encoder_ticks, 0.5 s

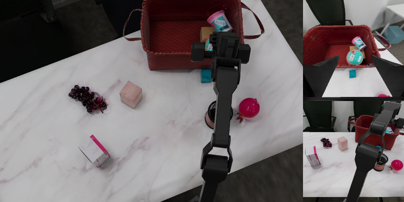R joints -50 123 125 -43 -4 -4, 386 -442 239, 53 -53 -66, -70 -71 0, 85. Camera 111 118 1453, 22 -20 -95, -68 -74 0
1479,3448,3467,1556,2004,2006,85

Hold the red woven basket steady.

done
